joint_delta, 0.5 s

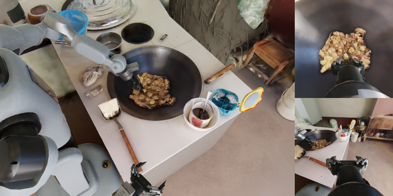R joints -120 74 72 134 20 -32 -38, 302 -347 115, 79 21 -57, 25 -97 0, 102. L joints 13 -44 61 -84 -86 32 -20, 546 160 -107, 42 -22 -88, -47 -88 0, 25. Camera 168 -494 936, 29 47 -83, 85 -53 0

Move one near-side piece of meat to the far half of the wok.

L439511509510477539528497
